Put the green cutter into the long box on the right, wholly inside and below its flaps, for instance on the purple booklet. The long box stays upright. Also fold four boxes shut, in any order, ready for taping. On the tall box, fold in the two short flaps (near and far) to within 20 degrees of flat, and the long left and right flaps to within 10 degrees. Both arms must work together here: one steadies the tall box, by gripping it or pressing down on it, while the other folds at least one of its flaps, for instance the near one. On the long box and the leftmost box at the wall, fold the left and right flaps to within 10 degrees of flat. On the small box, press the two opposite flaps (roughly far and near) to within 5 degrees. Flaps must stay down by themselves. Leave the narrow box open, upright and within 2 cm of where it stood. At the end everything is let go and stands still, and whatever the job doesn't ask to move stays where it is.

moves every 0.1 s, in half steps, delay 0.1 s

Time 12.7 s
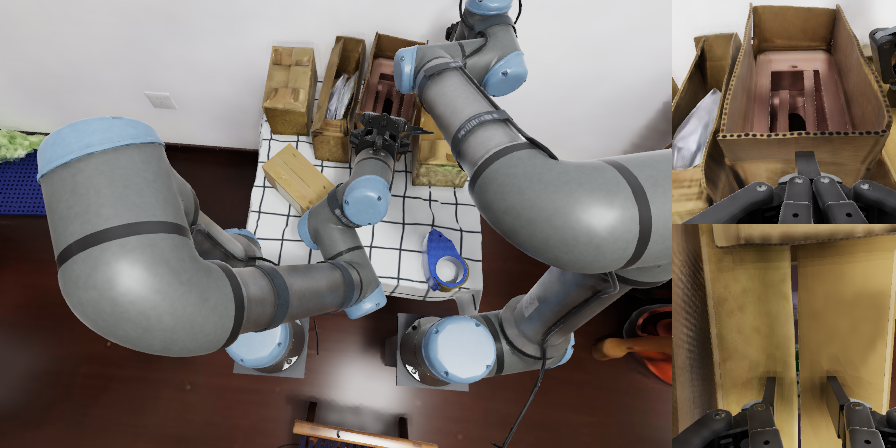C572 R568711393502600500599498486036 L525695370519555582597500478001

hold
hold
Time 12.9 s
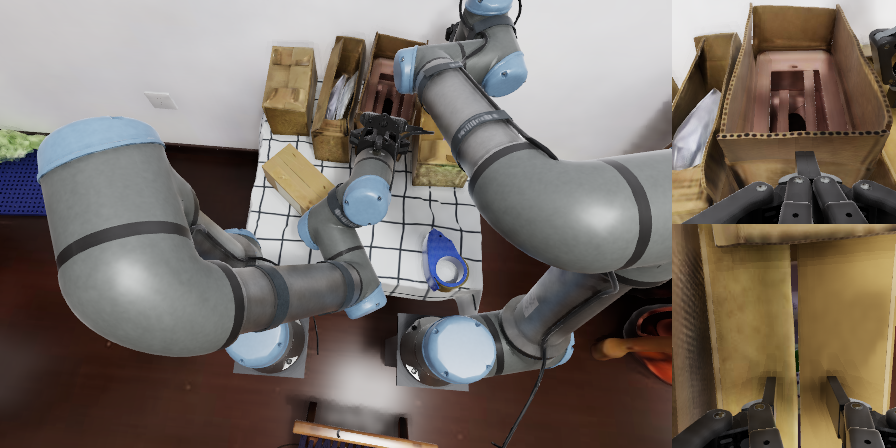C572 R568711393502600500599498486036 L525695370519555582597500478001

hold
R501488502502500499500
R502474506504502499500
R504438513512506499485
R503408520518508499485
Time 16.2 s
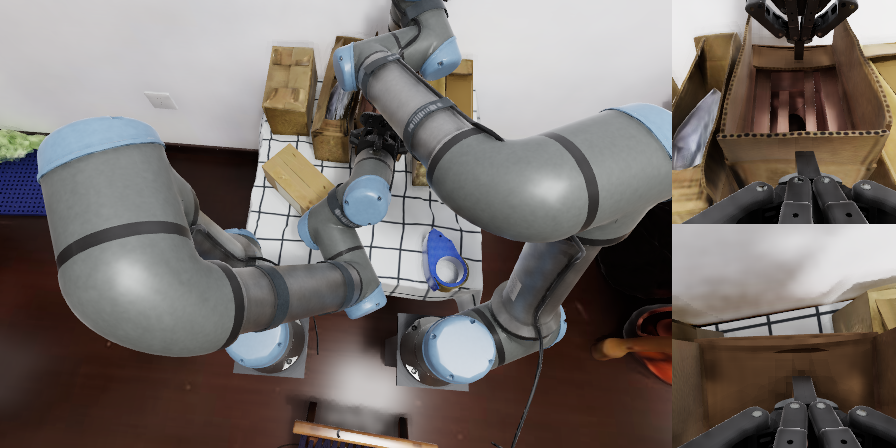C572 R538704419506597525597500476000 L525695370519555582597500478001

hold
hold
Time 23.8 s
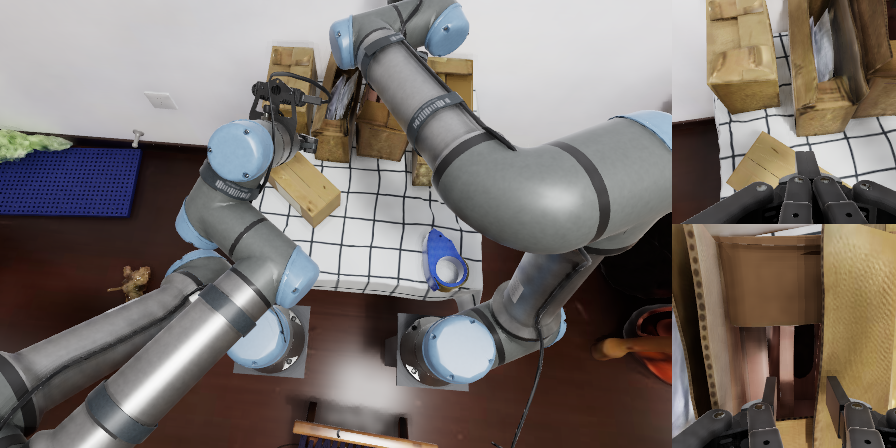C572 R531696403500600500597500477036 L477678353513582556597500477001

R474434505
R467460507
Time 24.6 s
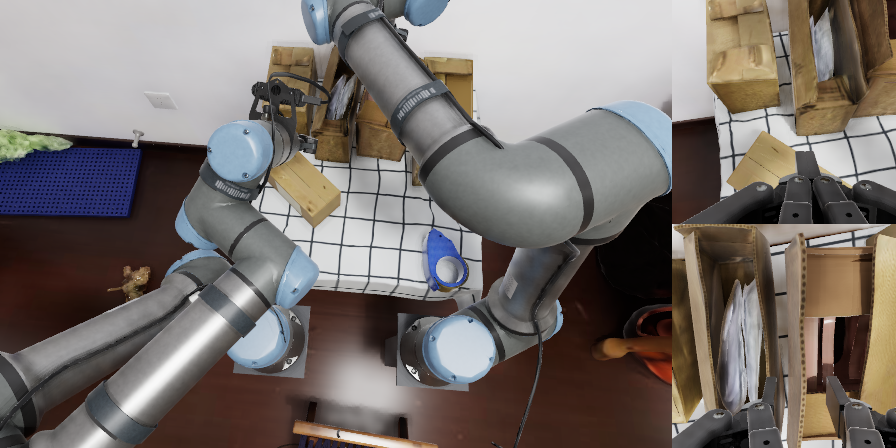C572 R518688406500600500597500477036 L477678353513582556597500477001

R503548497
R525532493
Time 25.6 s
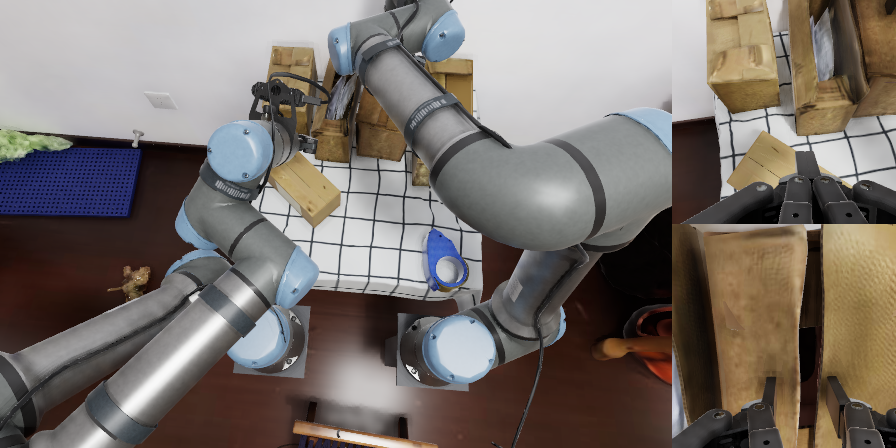C572 R531702403501600500597499476036 L477678353513582556597500477001

R501514498
R501510498
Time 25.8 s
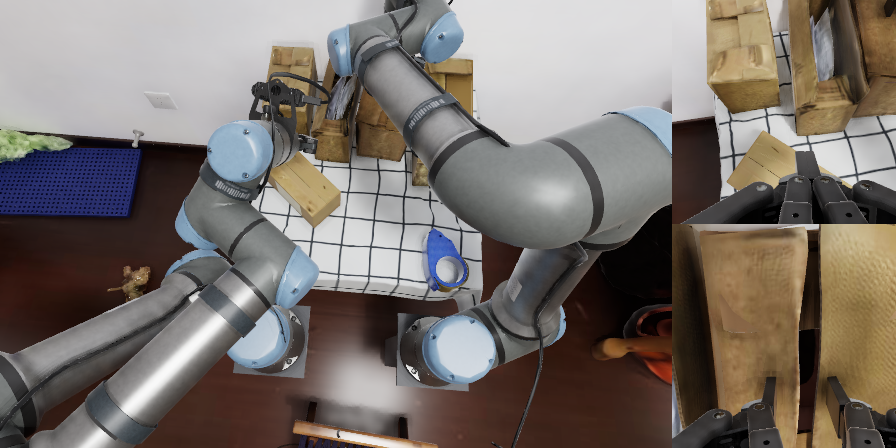C572 R531703403501600500597499476036 L477678353513582556597500477001

R501508498
R500506500
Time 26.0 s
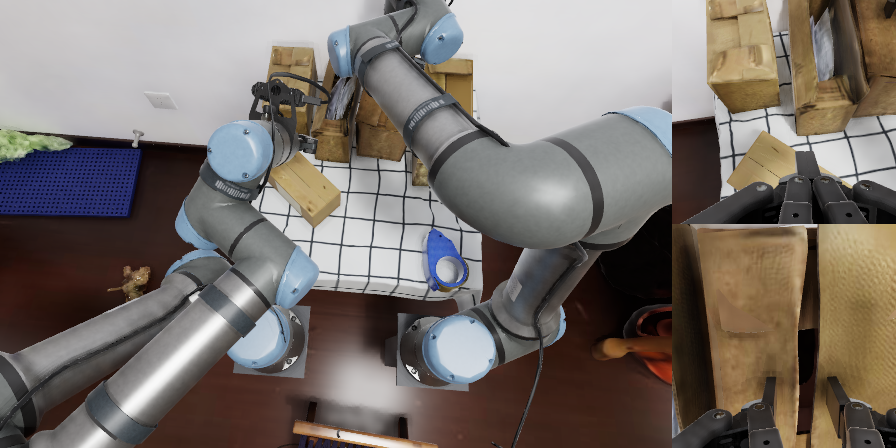C572 R531703403501600500597499477036 L477678353513582556597500477001

R500506500
R500506500
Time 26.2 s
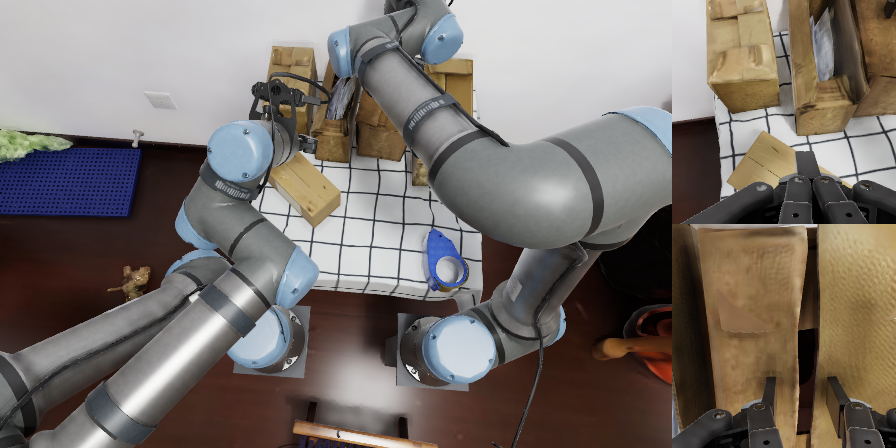C572 R531703403501600500597499477036 L477678353513582556597500477001

R500506500
R500504500
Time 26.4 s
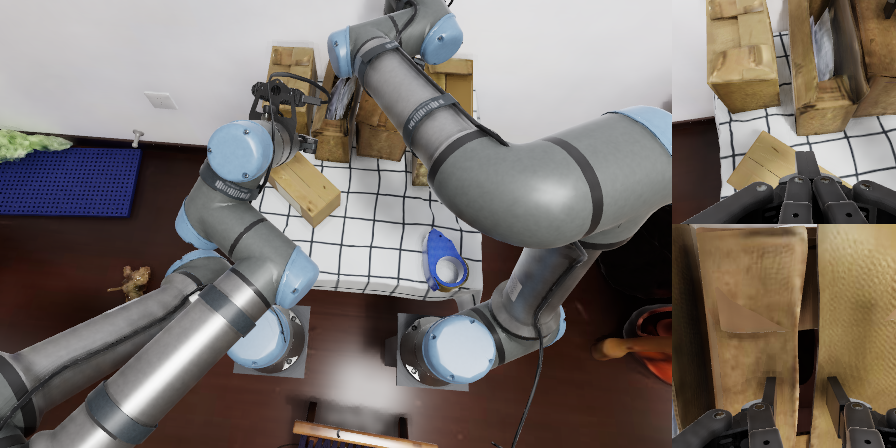C572 R531704403501600499597498477036 L477678353513582556597500477001

hold
hold
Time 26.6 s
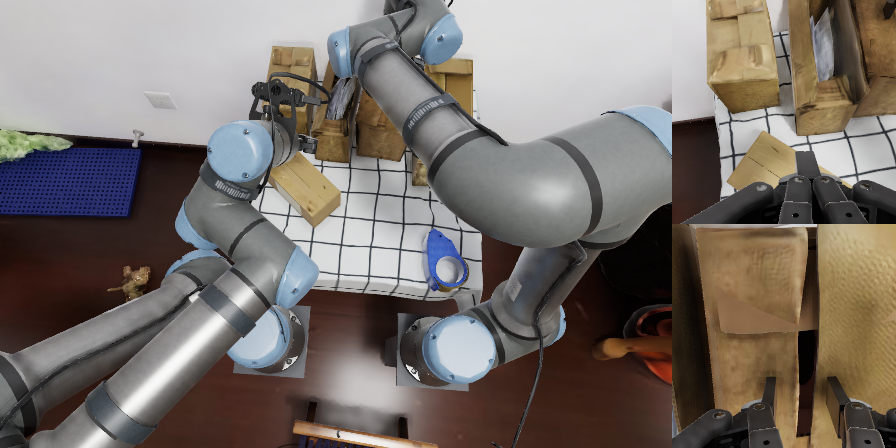C572 R531704403502600499597498477036 L477678353513582556597500477001

hold
hold
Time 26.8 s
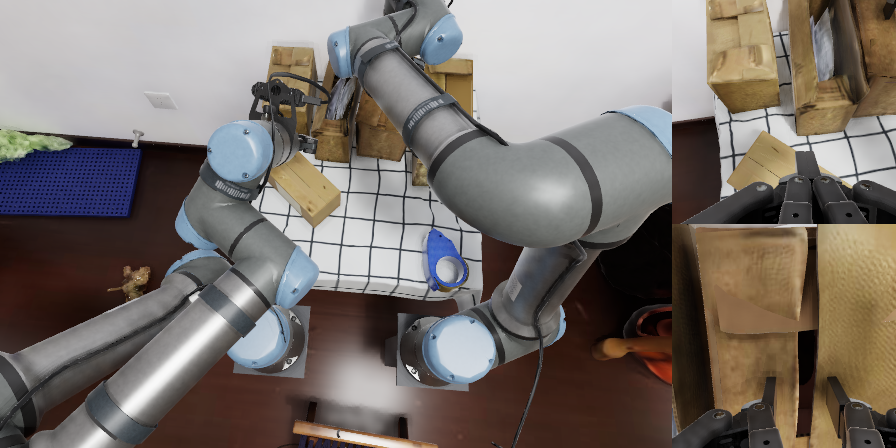C572 R531704403502600499597498477036 L477678353513582556597500477001

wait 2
R502488499
R502474499
R506438490504500499505
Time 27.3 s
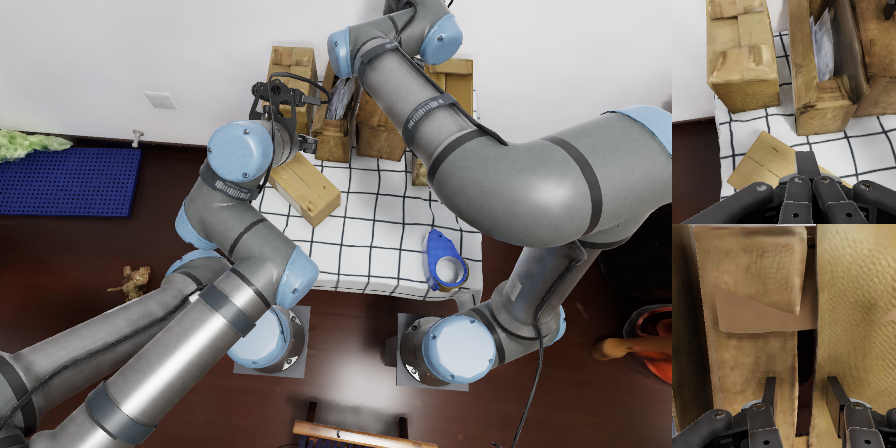C572 R532703403502600499597498477036 L477678353513582556597500477001

R510410483508500498505
R514388453522500496519
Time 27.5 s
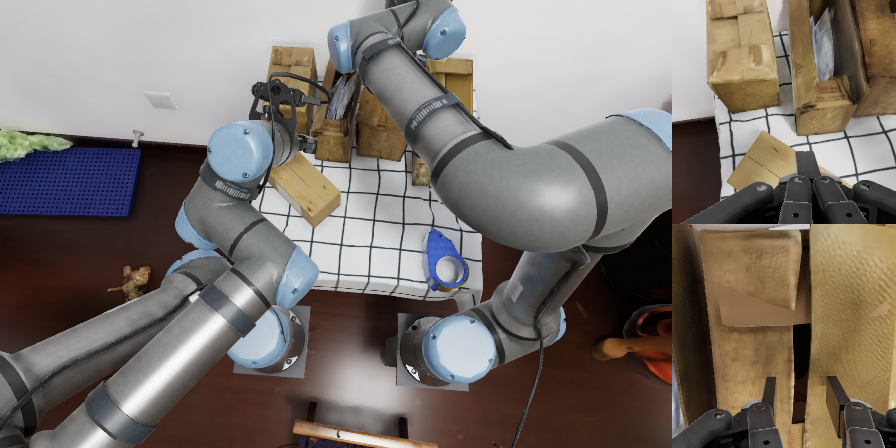C572 R532698402502600500597498477038 L477678353513582556597500477001

R514382432530500496515
R513390420534500497525
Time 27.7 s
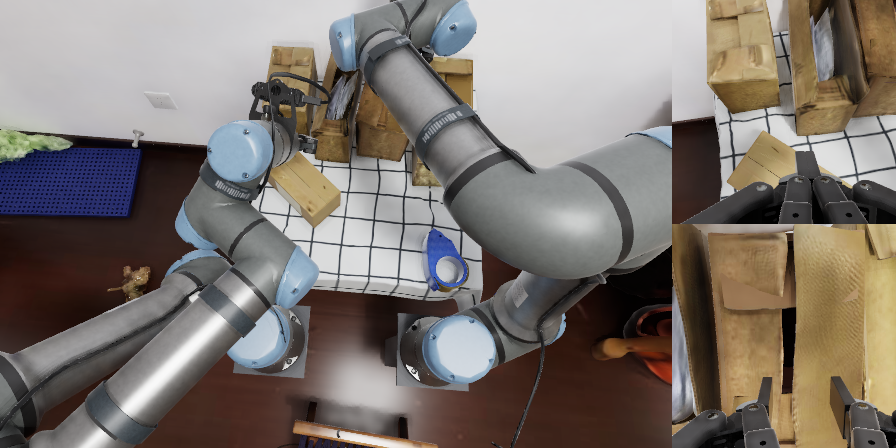C572 R534685395504599510597498477053 L477678353513582556597500477001

R512404430530500496514
R507436450520500497515
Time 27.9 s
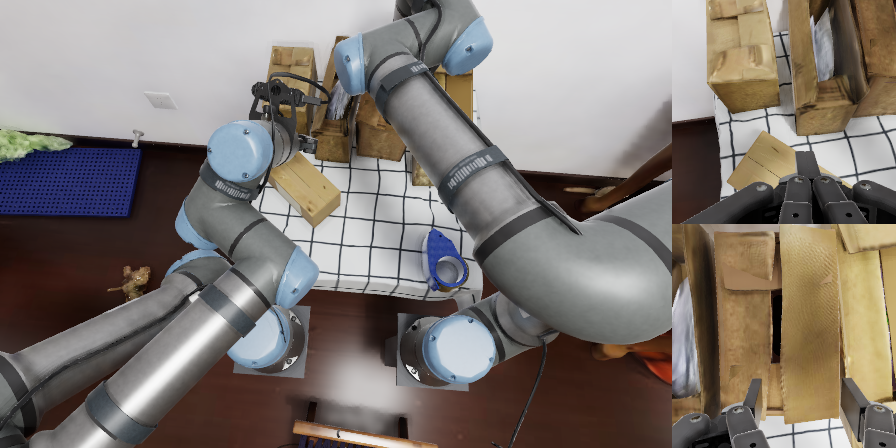C572 R535676388505598519597499476065 L477678353513582556597500477001

R504456468514500498505
R501480487
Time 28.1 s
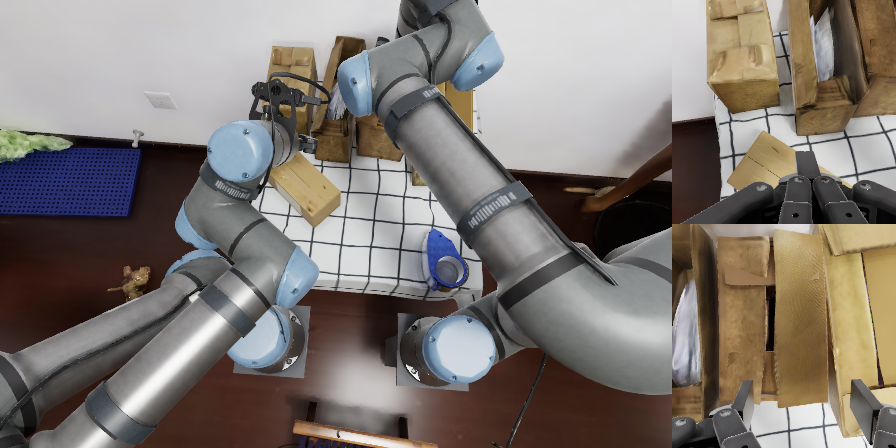C572 R536673386506597523597499476068 L477678353513582556597500477001

R500490494
hold
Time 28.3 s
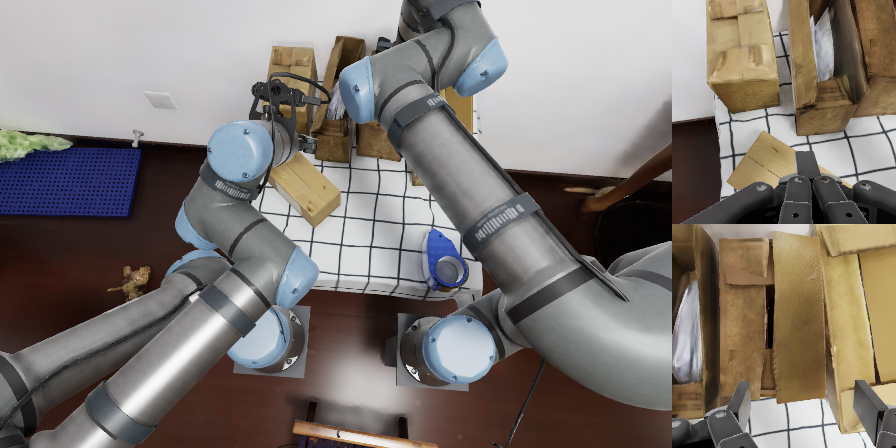C572 R536671384506597525597500476071 L477678353513582556597500477001

hold
hold
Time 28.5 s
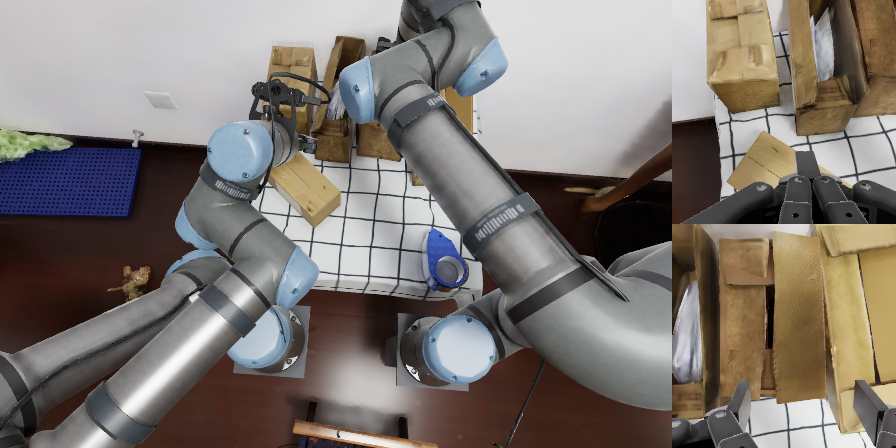C572 R536671384506597525597500476071 L477678353513582556597500477001

hold
hold
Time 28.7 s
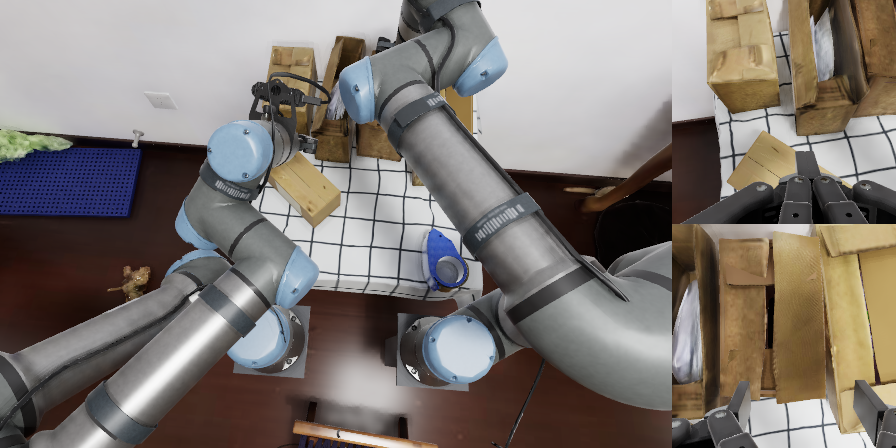C572 R536671384506597525597500476071 L477678353513582556597500477001

hold
hold
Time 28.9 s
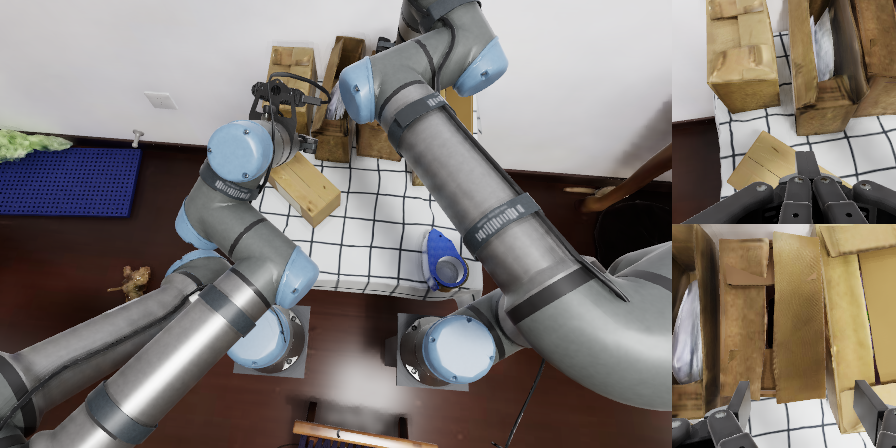C572 R536671384506597525597500476071 L477678353513582556597500477001

hold
hold
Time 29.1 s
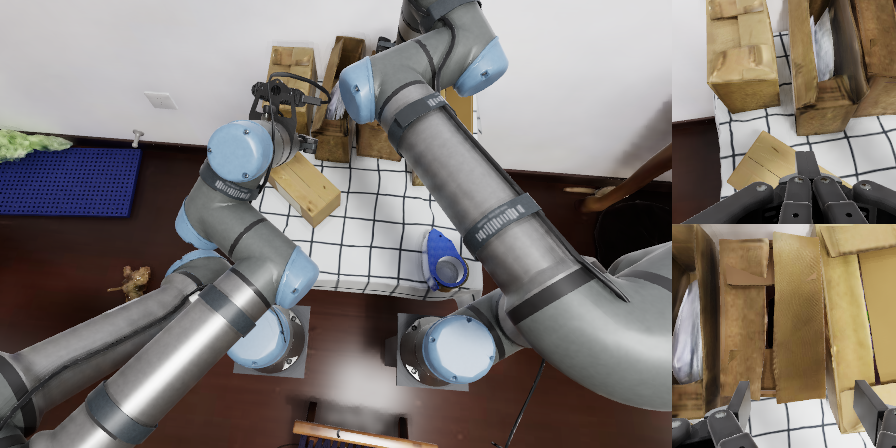C572 R536671384506597525597500476071 L477678353513582556597500477001

hold
hold
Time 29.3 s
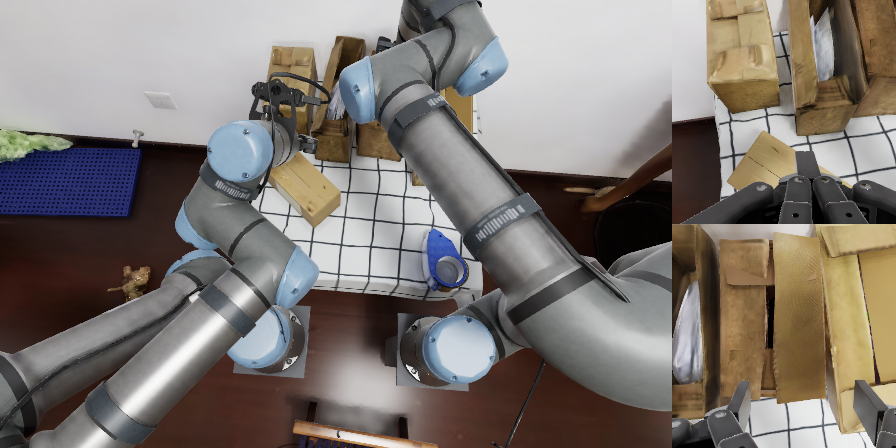C572 R536671384506597525597500476071 L477678353513582556597500477001

hold
hold
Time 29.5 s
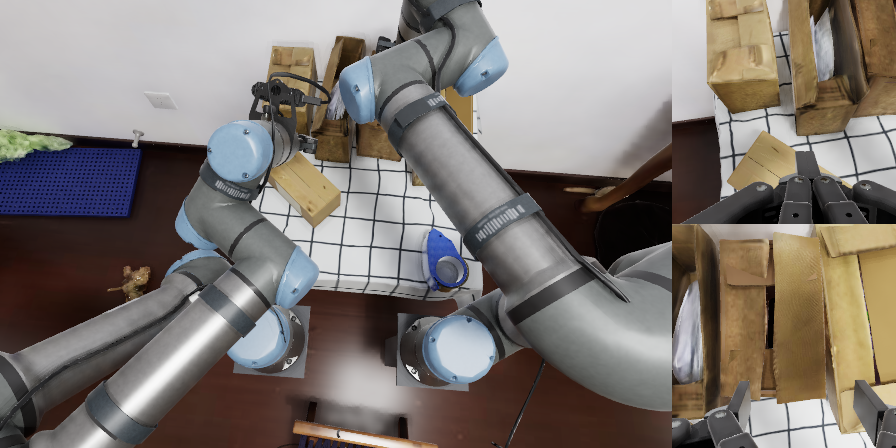C572 R536671384506597525597500476071 L477678353513582556597500477001

done
